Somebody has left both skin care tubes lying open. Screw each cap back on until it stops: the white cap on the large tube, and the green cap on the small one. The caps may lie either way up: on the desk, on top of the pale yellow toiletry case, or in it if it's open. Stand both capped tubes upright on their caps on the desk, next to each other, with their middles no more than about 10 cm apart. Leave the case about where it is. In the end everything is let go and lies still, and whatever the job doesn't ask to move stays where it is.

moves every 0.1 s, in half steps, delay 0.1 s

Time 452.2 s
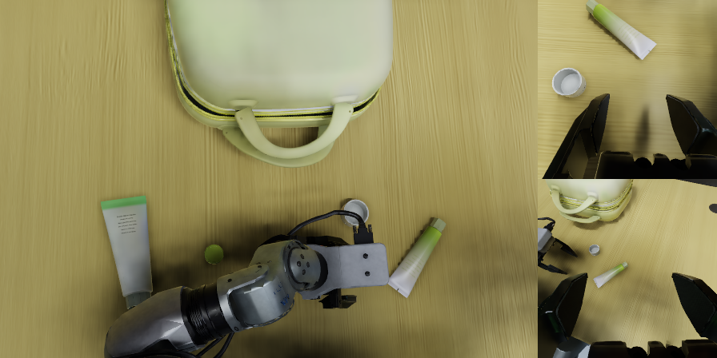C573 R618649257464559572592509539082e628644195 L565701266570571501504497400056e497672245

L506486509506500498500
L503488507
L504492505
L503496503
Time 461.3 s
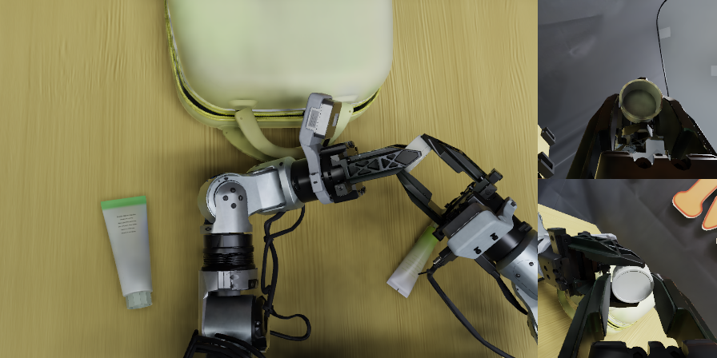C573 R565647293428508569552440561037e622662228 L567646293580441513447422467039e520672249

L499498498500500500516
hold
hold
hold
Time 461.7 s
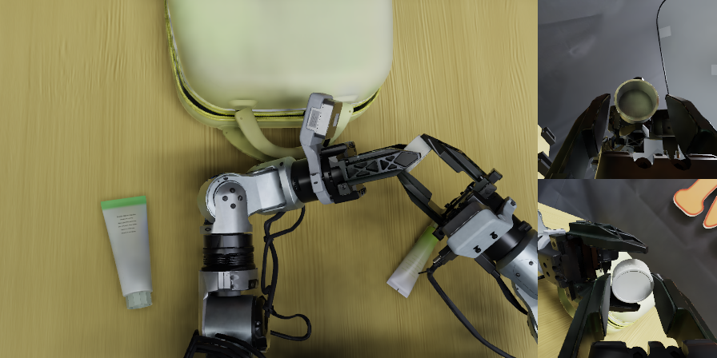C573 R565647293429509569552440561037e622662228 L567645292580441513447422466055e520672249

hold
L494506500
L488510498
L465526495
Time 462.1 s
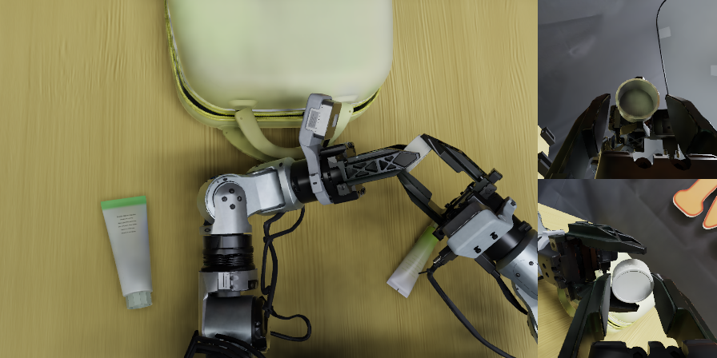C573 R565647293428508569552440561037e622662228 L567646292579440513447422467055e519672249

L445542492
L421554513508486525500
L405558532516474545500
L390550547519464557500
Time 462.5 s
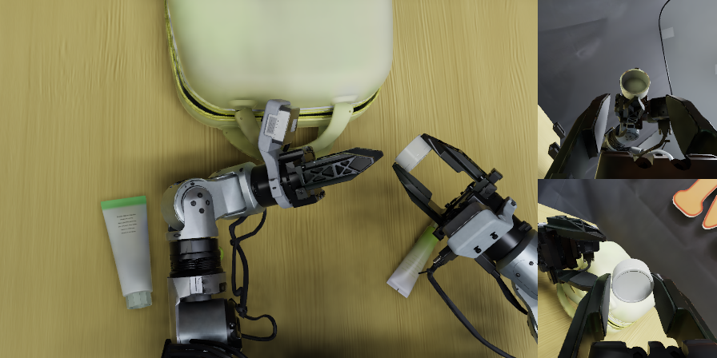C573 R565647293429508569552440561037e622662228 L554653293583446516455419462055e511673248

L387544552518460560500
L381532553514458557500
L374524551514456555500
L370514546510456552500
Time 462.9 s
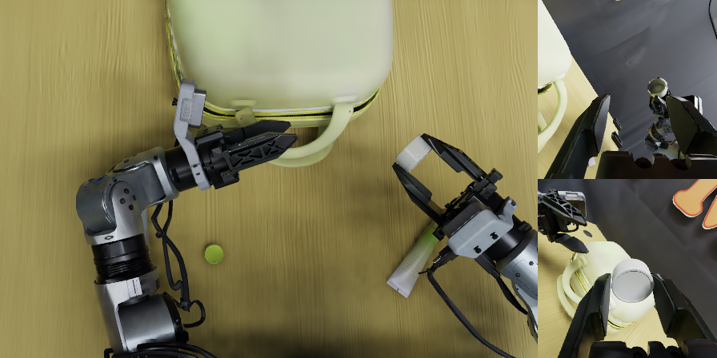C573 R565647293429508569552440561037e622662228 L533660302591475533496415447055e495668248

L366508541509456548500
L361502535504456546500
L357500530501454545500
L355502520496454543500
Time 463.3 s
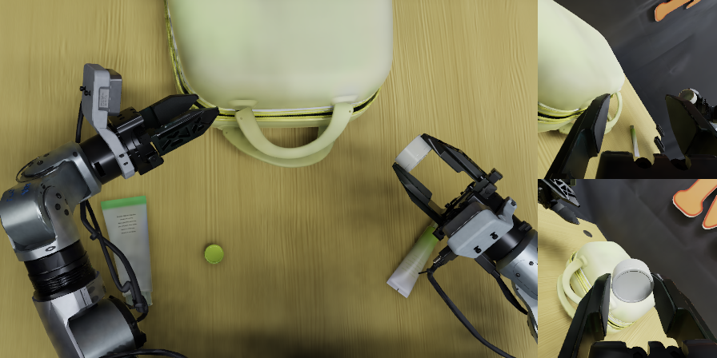C573 R565647293428508569552440561037e622662228 L506661309581503559539423449055e484659245

L353504514491452542500
L356518507478454541500
L357532500466454538500
L397578486442464532500
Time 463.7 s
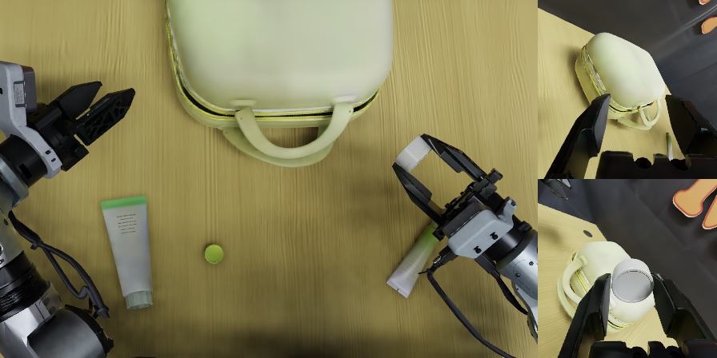C573 R565647293428508569552440561037e622662228 L485661311563523574564431467055e479651243

L435616472423474527500
L489638453410490523505
L518644437408500522505e551476551
L538634418407510525500
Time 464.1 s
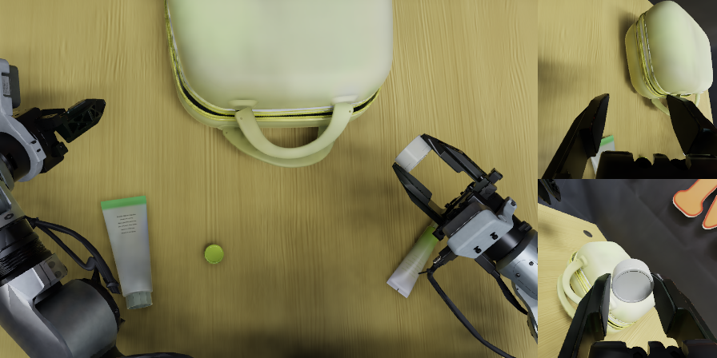C573 R565647293428508569552440561037e622662228 L480680306549565557577437506059e484642251

L546610410411514525500
L537584401415516530500
L530562399421518534500
L513534409431516537500
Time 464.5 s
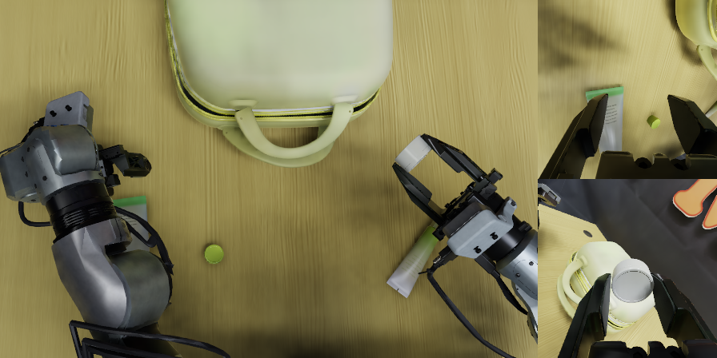C573 R565647293428508569552440561037e622662228 L492696291544589511586455522059e496643258

L501518418440514539500
L486504428453510538505
L482494434459508532505
L473490440463506530500
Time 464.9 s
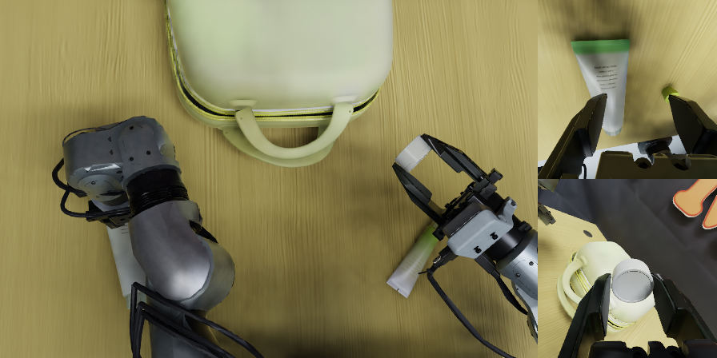C573 R565647293428508569552440561037e622662228 L495698279526594480595478523063e509644262

L483486448466510527500
L481490454470508527500
L480494456474506526500
L482500471483504518500
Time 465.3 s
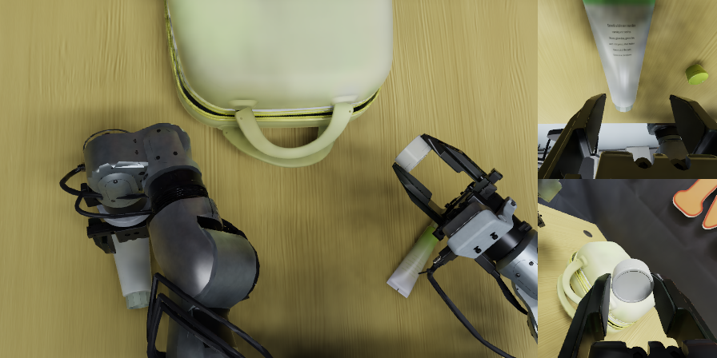C573 R565647293428508569552440561037e622662228 L495698271513592463598494520064e512641263

L484502481492502512500e492490501
L484500492497500508500e487490501
L491498495
L486494497499502507500
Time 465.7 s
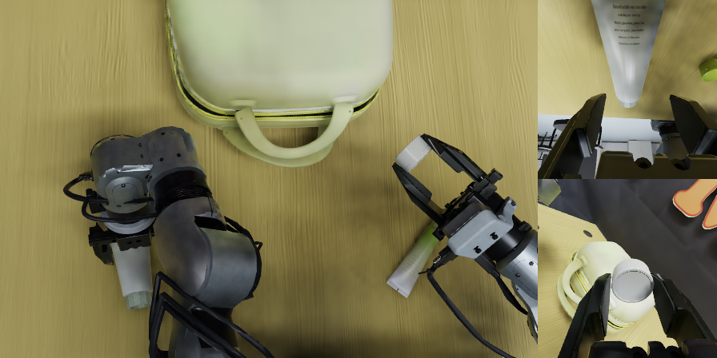C573 R565647293428508569552440561037e622662228 L495698269512591460598496520064e512641263

L486496497499502507500
L488496498
L488494498
L491496499
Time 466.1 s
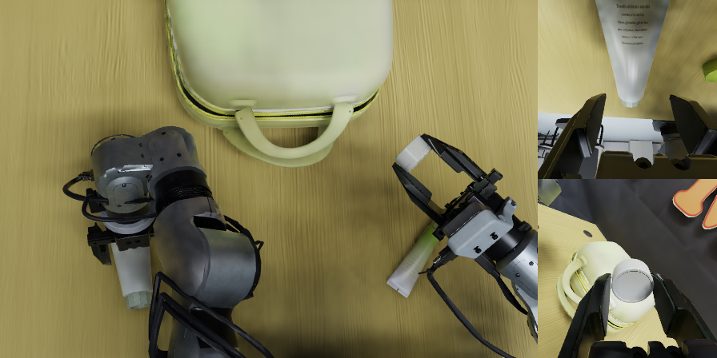C573 R565647293428508569552440561037e622662228 L494698269510591460598498519064e512641263

L493496499
L496498500
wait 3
L499502498
L500504496500498500500
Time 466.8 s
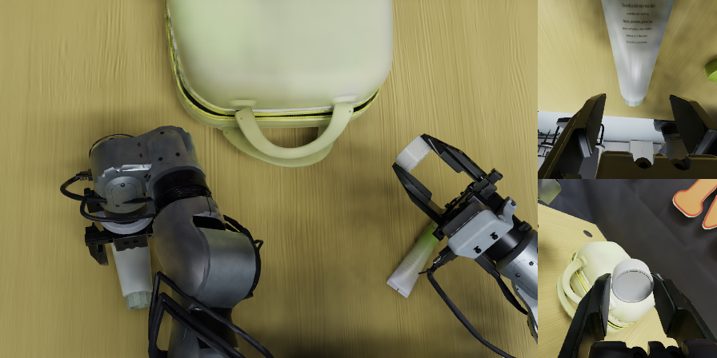C573 R565647293428508569552440561037e622662228 L492698269507591459598500518064e512640263

L505510491
L508514488
L510522483500496496500
L511528478500494496500
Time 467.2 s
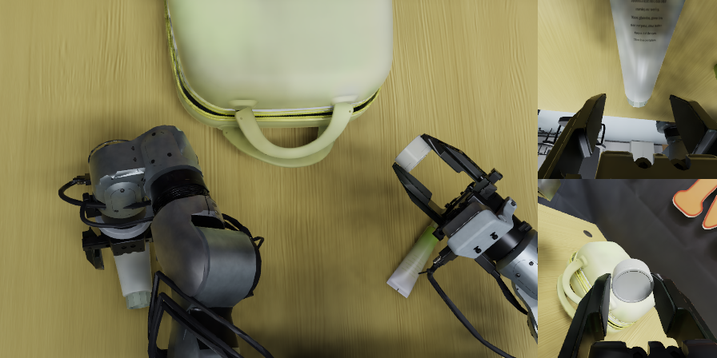C573 R565647293428508569552440561037e622662228 L492700267507591459598501519064e511639263

L509528479500494496500
L508524484
L508520488
L513520488
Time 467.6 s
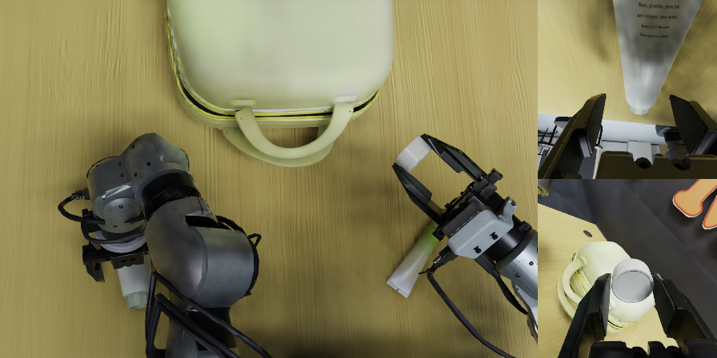C573 R565647293428508569552440561037e622662228 L492704264508591459598501521064e509637262

L515520490
L516518491e458492491
L516520491e454496488
L522520491502498495500
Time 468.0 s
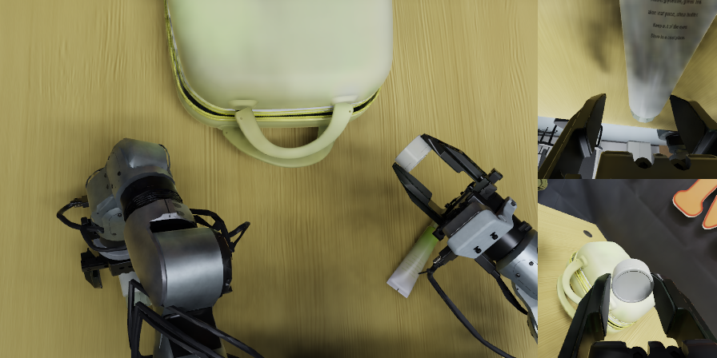C573 R565647293428508569552440561037e622662228 L491706262507591459598503522064e504636261

L523520493
Re507490497 L520518492502500495500
Re507490497 L517514495504500494500
L518510497504500494500
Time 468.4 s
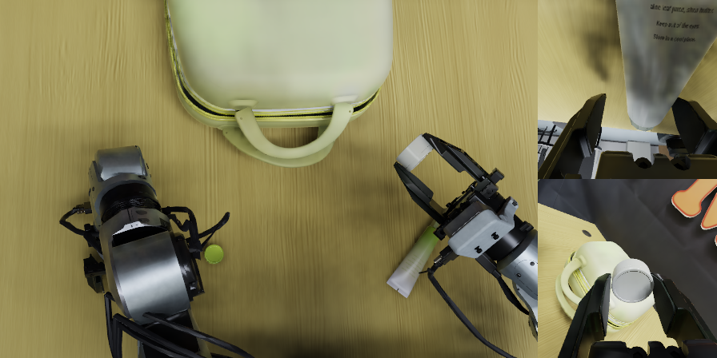C573 R565646293429508570552439560037e622662228 L492709261507591459597503522064e497637259

L514506498502500495460
L514504498502500495460
L513502499502500495460
L513502499502498495460
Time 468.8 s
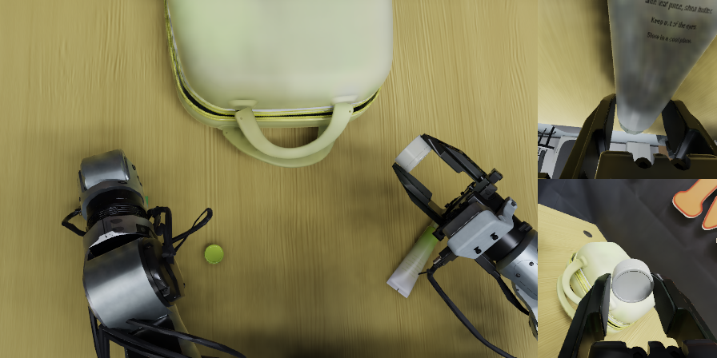C573 R565646293428508569552440560037e622661228 L493710261508591460597501522042e493638258

L512502497500498496460
L510500498501500497460e508500503
R500500500503500497490 L508494499e503498501
R500500500505500496490 L504490500e494496496
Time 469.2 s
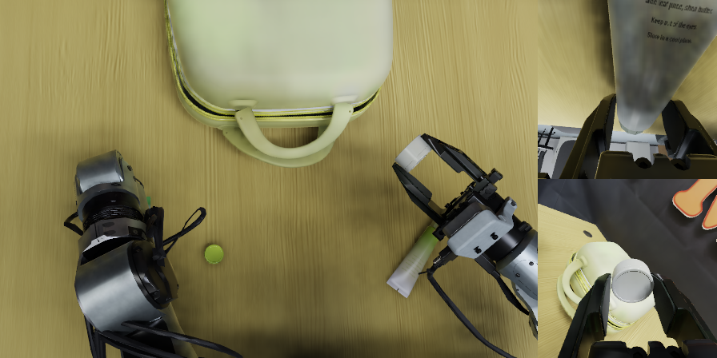C573 R564647293428508569552440561037e623661228 L493710261509591459598501522042e492638257

R500500500511500491490 L510472509504496498490
R503500501518502486490 L516458519505492496490
R502498499526502479490 L532452552518470482490
R502498499531502475490 L535452576527448470490
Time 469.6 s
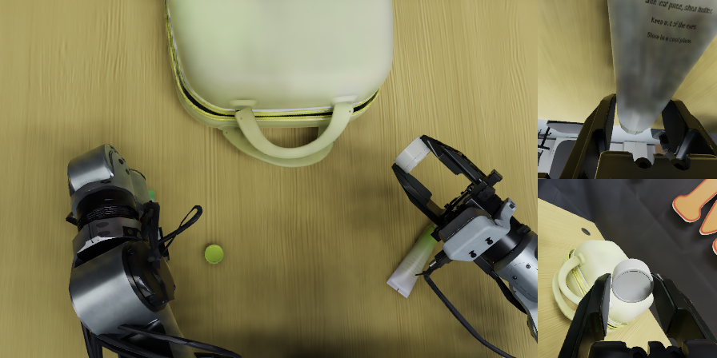C573 R565647293429507570548433556037e623660227 L495705263513591462596498526042e491636256

R501498497537502470490 L529448609541436462490
R501500497543504467490 L523440631552436457490
R503500497546504464490 L511428638561444460490
R504500494546502464490 L505418640565452463490
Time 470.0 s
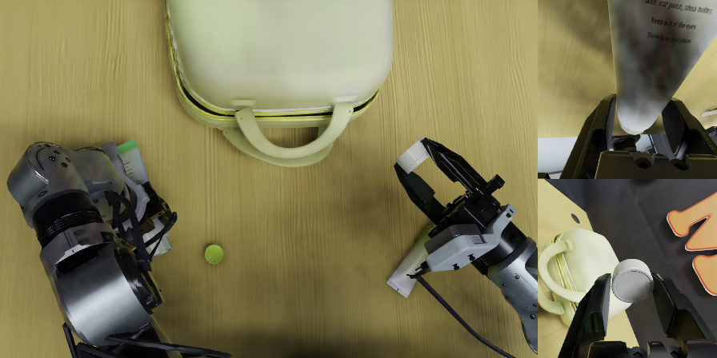C573 R565647293432504573536415538037e625659225 L499697280541591493578470554042e489635255

R505500491546502464490 L500404634568462466490
R506502489546502464490 L500392632573470466490
R506502489546504464490 L501380618574480470490
R506502489546504464490 L505372608577486471490
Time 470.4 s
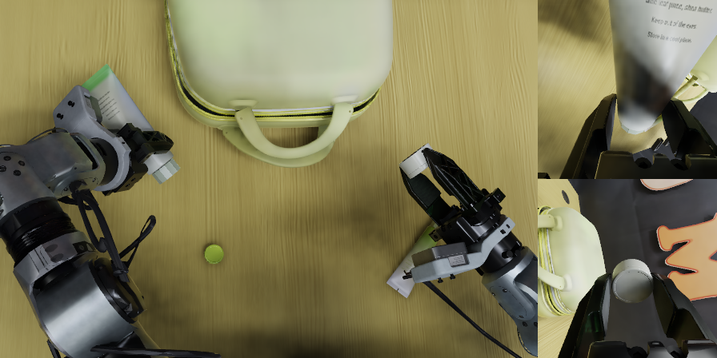C573 R567648292434499575513401510037e627656222 L500681304555573541555431547042e486636253

R508502488546502464490 L518368588573498473490
R507504486546502464490 L530372570569506474490
R510504487546502464490 L542380550566512476490
R510504487546504464490 L547390537561516475490
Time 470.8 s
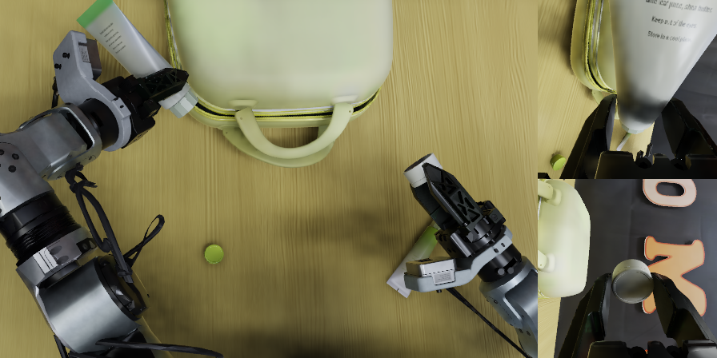C573 R568649290434493575495401486037e628654219 L505664316565546561545413518042e487638254

R510504487545504462490 L565396521560524473490
R510504487546504464490 L579402509560532473490
R508504488546504464490 L602418491560538467490
R506504489546504464490 L615438475557542464490
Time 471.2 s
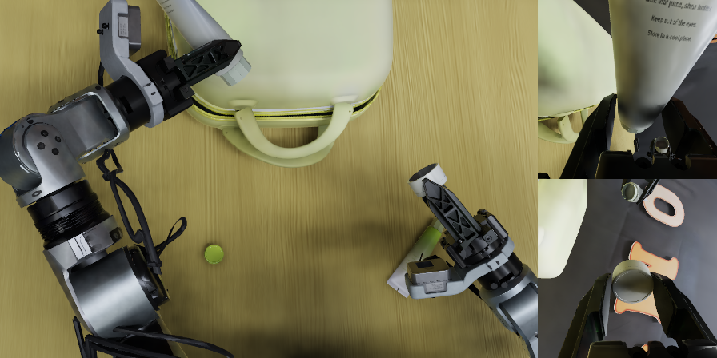C573 R570650287433488573471414459037e629653217 L521648319583508556526406476042e493644257

R503502492546504464490 L623452459553542455490
R501500497546504464490 L618460450550538452490
R495498504534502473490 L610478440538530450490
R487494512525502481490 L602488437532524450490
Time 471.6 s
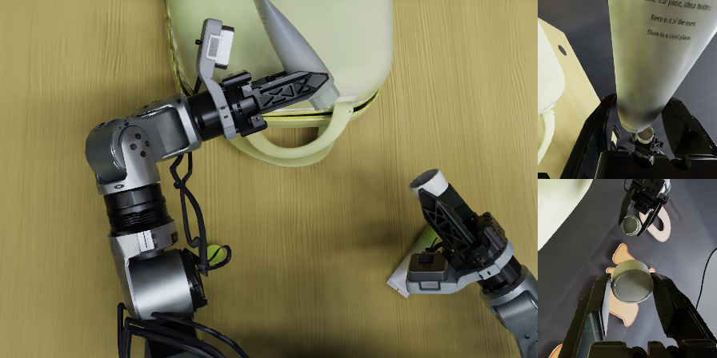C573 R571651287431484571454434440037e628655217 L546647310592473529490413452042e503657257

R487494512513500490490 L573486447523514461490
R492496512505502496490 L547482462518504471490
R497500508 L523480478513500484490
R495498504 L509482490507496491490
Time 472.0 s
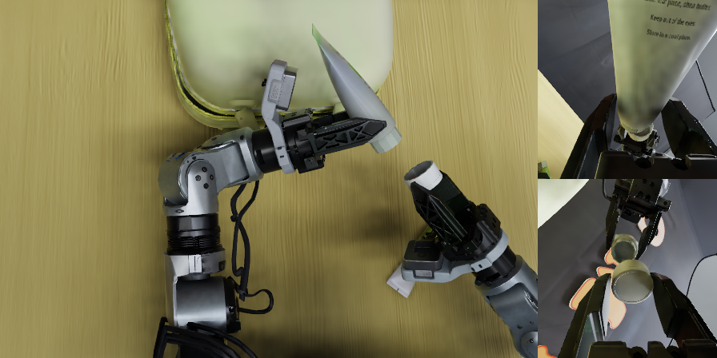C573 R569650288431483570452439437037e627656219 L559648301587455518470420447042e511667253

L498484501505494496490
L495488504503496497490
R500496500 L490488506
R500496500 L491490506
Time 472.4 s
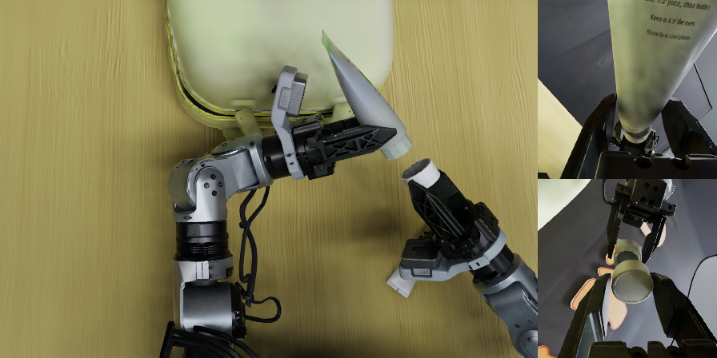C573 R568651289431483570451439438037e627656219 L560647300587453517469422446042e513669252

R500496500 L491490506
R500496500 L491488506
L493490505
R500496500 L495492504
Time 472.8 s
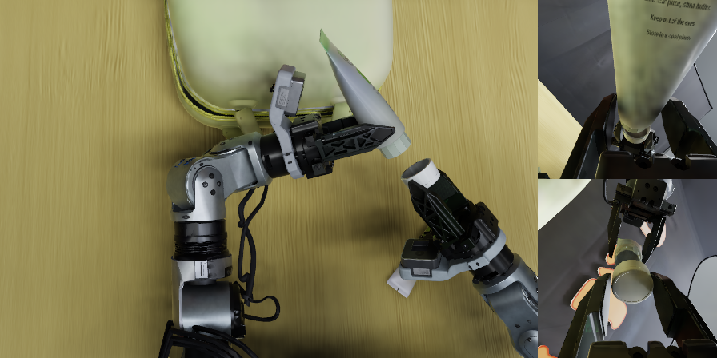C573 R568651289431483570451439438037e627656219 L559647301586453518469422445042e513669253

L497496503
hold
hold
hold
